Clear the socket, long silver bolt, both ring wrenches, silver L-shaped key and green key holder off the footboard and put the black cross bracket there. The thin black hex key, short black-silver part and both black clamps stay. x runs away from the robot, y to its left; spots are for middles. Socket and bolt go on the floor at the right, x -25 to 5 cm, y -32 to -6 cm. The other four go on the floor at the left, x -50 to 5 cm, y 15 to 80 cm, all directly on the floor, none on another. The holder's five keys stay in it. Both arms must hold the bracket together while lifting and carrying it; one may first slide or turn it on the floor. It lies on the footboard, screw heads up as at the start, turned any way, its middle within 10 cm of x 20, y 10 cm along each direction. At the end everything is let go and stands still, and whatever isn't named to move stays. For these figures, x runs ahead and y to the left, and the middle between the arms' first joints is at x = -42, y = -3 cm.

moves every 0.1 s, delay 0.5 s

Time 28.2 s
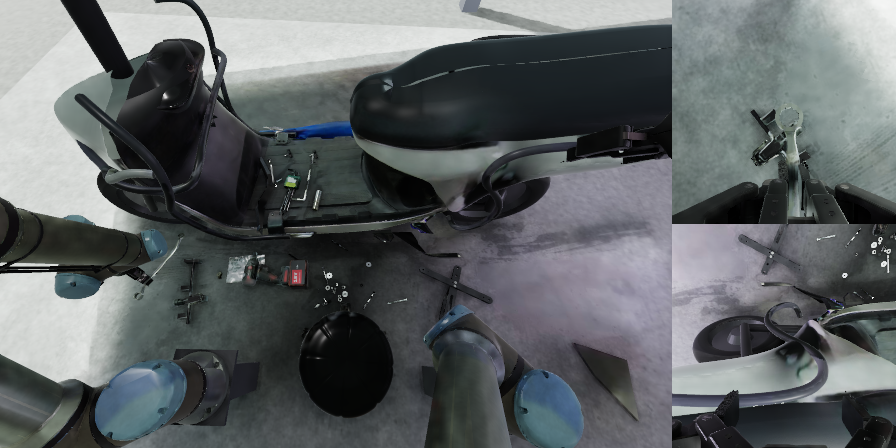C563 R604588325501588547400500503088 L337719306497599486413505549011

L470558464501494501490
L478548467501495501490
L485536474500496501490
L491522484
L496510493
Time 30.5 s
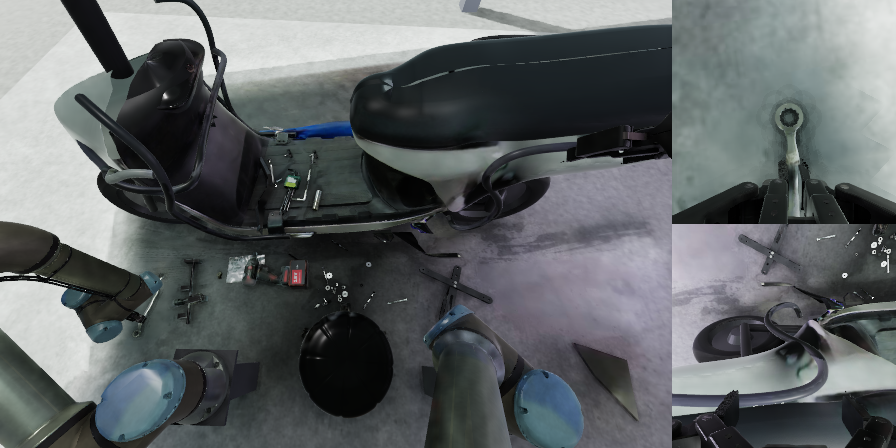C563 R604588325501588547400500503088 L299778282497599490404500528015

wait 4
L503484500
L505469501
L520454504501499501500
L533452508
L545450510502499502500
L545451511501499502500
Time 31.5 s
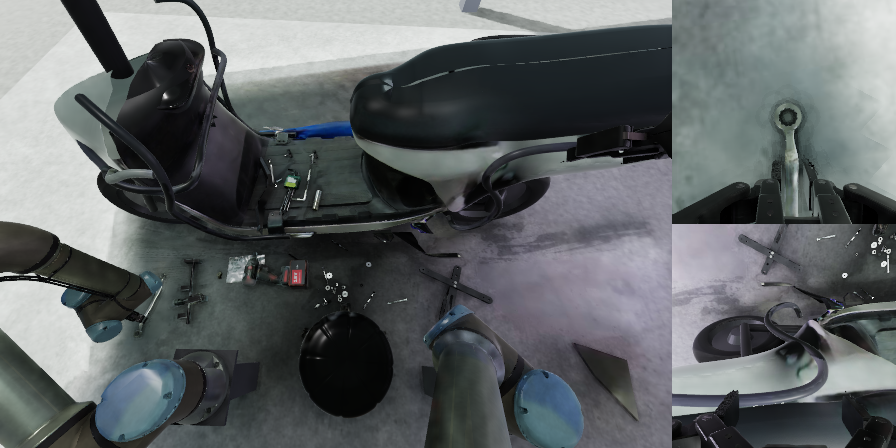C563 R604588325501588547400500503088 L299778282497599490404500528021

L547453511501499503500
L547454511
L548455511502499503500
L548455511502499503500
L550455510502499503500
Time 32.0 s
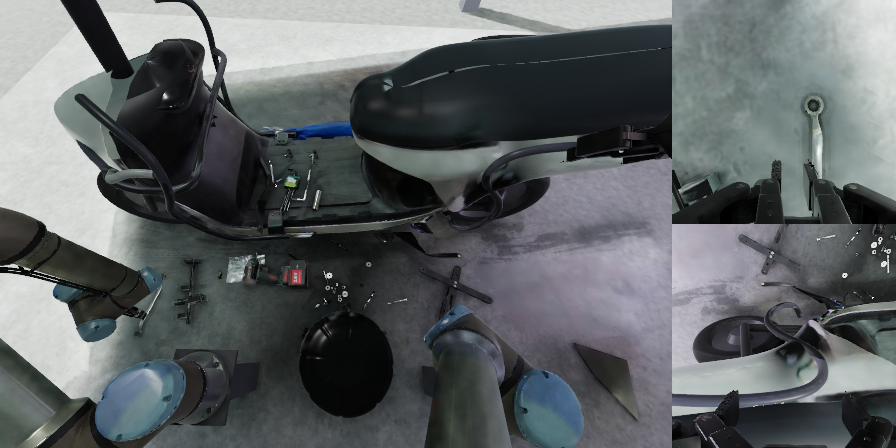C563 R604588325501588547400500503088 L311758284496599491404499527021

L549455510
L550456510501499502500
L550457511501499503500
L551458510501499504500
L551458510501500503500
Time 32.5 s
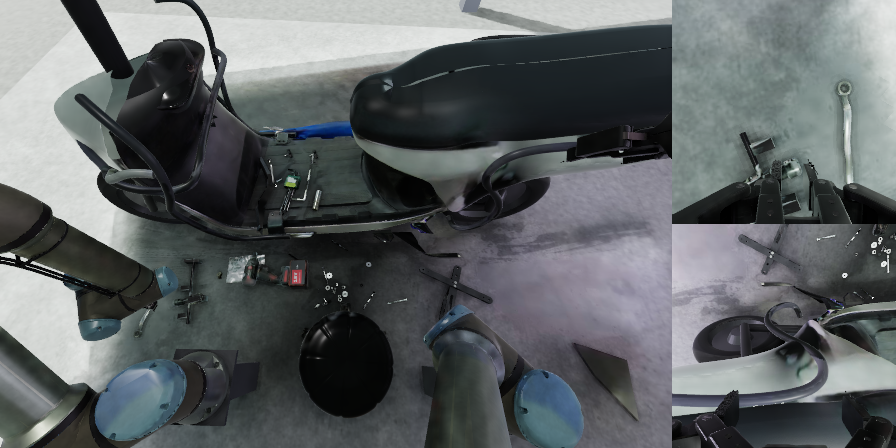C563 R604588325501588547400500503088 L333738289492599492403494525021

L551458510500500503500
L551458510501499503500
L552459510501499503500
L552460509501499503500
L552460510500500503500
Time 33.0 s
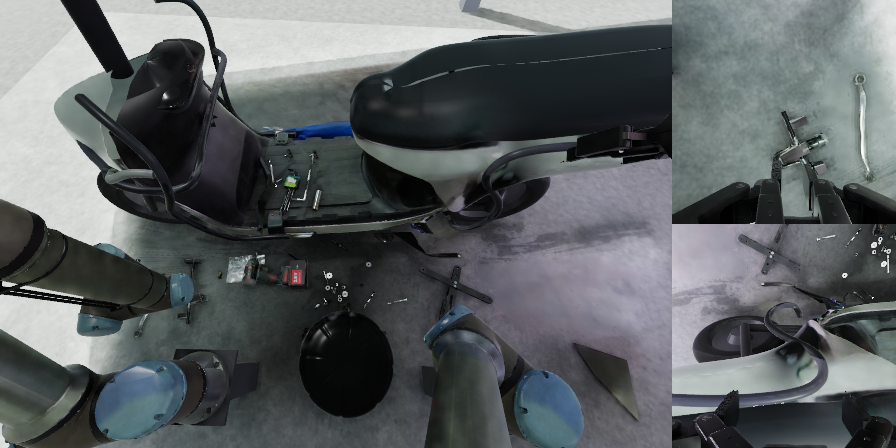C563 R604588325501588547400500503088 L354720293488599493403490524021

L553460511501499503500
L554460511501500503500
L553461510501499503500
L545467509
L537474507501499502500
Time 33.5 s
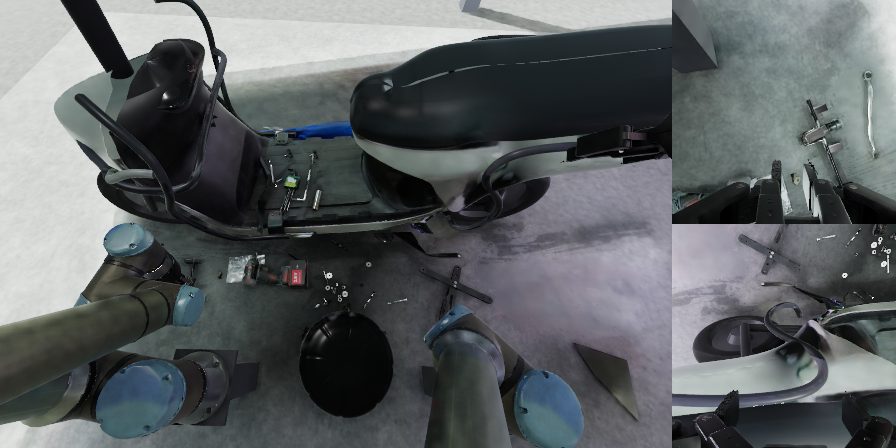C563 R604588325501588547400500503088 L380699298483598493404485523021

L520486503
L509494502
hold
hold
hold
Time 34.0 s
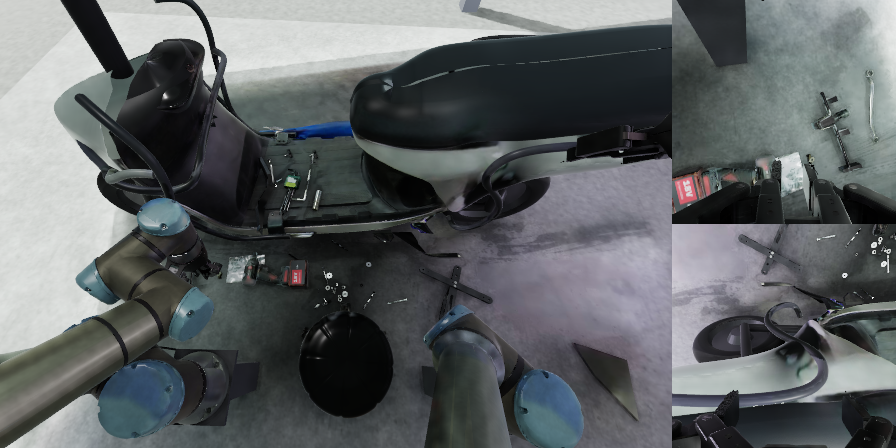C563 R604588325501588547400500503088 L402682302479598494404481522021

L503498504
L513493516500499499500
L527487533501498497500
L543483550501497495500
L554483564502496494500
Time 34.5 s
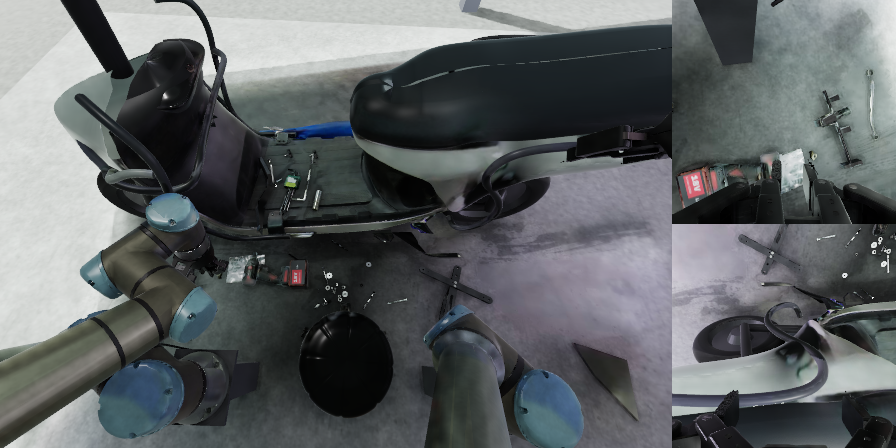C563 R604588325501588547400500503088 L406680303478597494404480521021

L563486577501496493500
L568492586502495492500
L571499592502495492500
L571507592502495492500
L568514590501495492500
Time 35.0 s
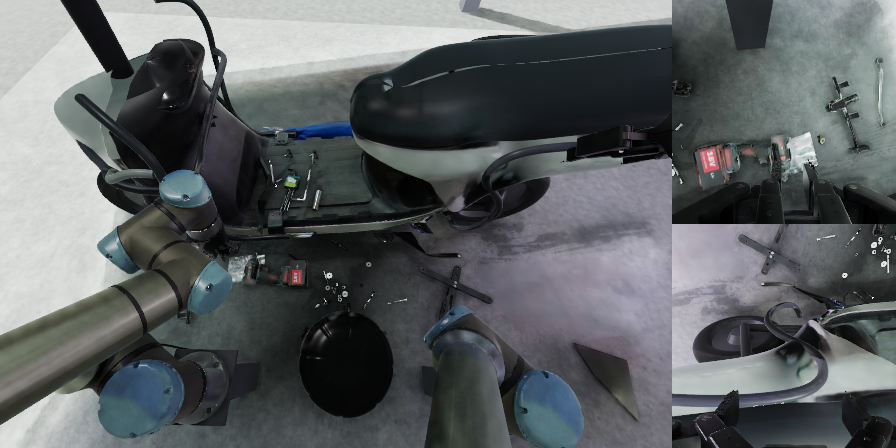C563 R604588325501588547400500503088 L417675316482598495403483519021

L562521583501495492500
L553525574501496493500
L543525561501497494500
L532522546501498496500
L520515527501498497500
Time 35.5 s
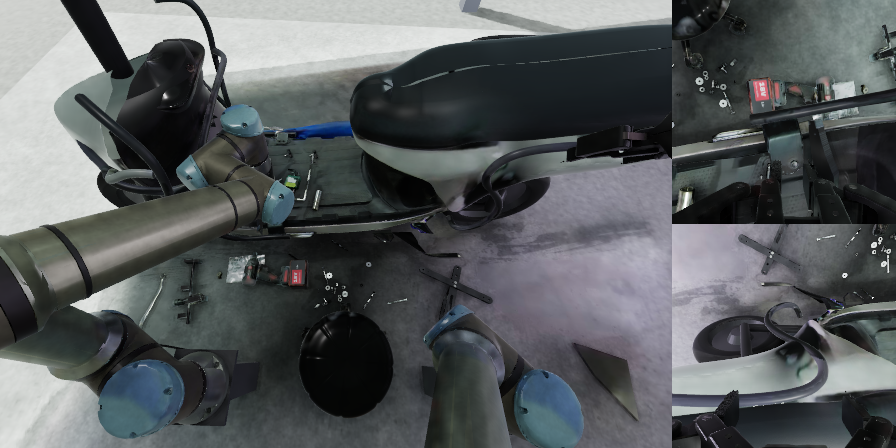C563 R604588325501588547400500503088 L448673356495600498401495511021

L509507511
L503502502
hold
hold
hold
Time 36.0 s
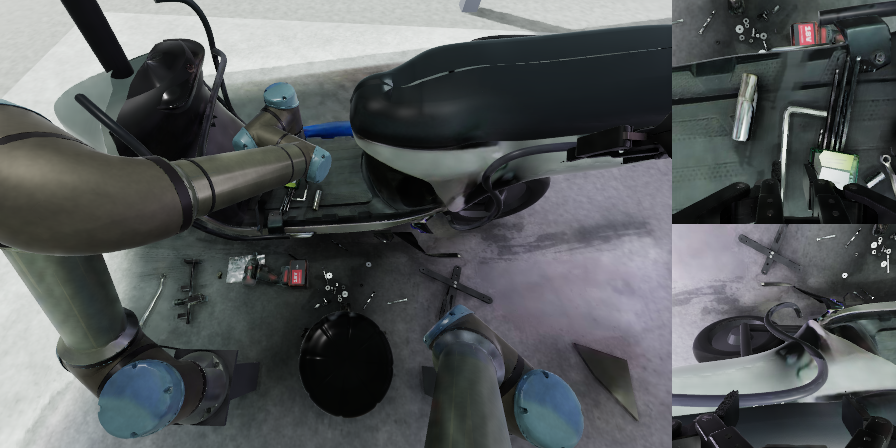C563 R604588325501588547400500503088 L469683385504600500400504506021

hold
L500501500
L500501501500501500500
L500502502
L501501503500502500500
L501502502500502500500
hold
L500502501500502500500
L500502501
L500502502500502500500
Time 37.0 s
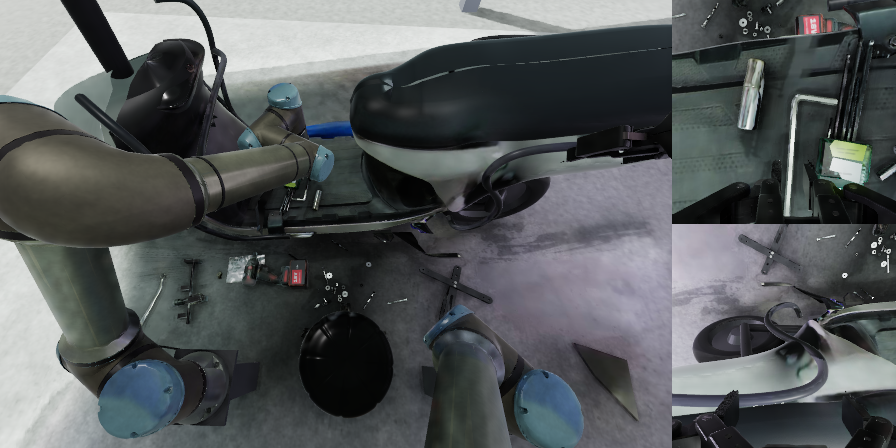C563 R604588325501588547400500503088 L470685388505600500400505506021

L501502502
L501502502500502500500
hold
L500501500
L500502500
